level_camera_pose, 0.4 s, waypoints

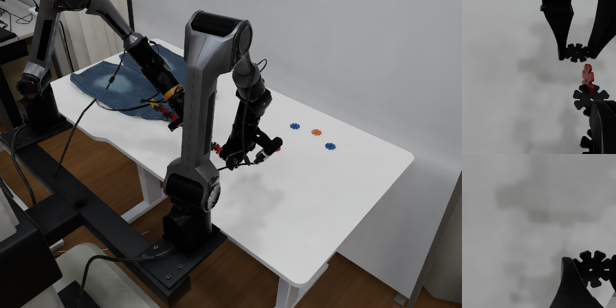R 11 705 783, -20 98 8, -59 -5 -81, 31. L -67 669 843, 59 65 -48, -61 -3 -79, 2. Camera 794, 0 66 76, 100 0 0
R503676446480598508441495419031 L483667461559565452439497421002

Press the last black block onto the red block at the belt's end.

R500674448480597511439496421000 L483668462559566454440499420000
